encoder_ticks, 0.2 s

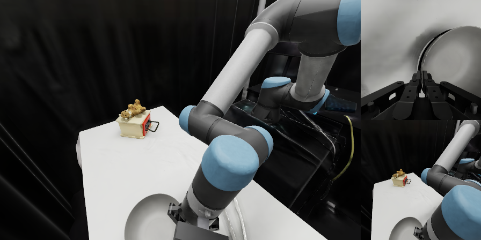R joints -169 -48 84 -134 -101 -37, 706 230 100, 18 -16 -97, 71 -66 24, 4. Camera 797 370 549, -43 -72 -55, -85 53 -3
130,1504,2999,521,896,1629,4

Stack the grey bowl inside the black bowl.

130,1508,3003,518,896,1629,0
